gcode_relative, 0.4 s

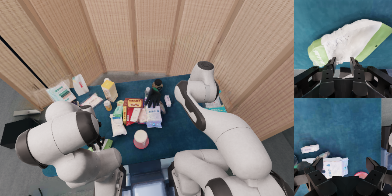R 335 -251 322, 1 2 -100, -100 0 -1, 85. L 164 336 62, -48 -5 -87, 10 -100 0, 30. Camera -126 16 1117, 54 -3 -84, -5 -100 0

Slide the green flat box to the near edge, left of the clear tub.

T2 G91 G1 X-5.6 Y-10.7 Z0.1 A0.0 B0.0 C0.0 S29.6
